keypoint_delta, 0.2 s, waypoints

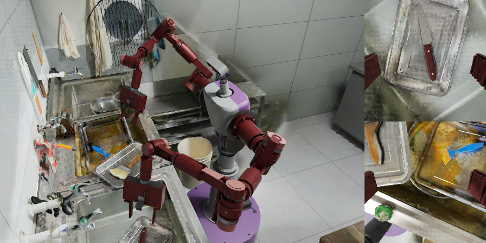R -286 805 1204, -24 94 -23, -72 -2 69, 92. L -164 944 691, -11 94 -32, -96 -2 27, 92. Base. Camera 970, 0 56 83, 100 0 0

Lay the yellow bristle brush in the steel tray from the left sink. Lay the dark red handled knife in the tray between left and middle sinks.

R506514447510502505504503498 L486532495518504491502502517 B500500500
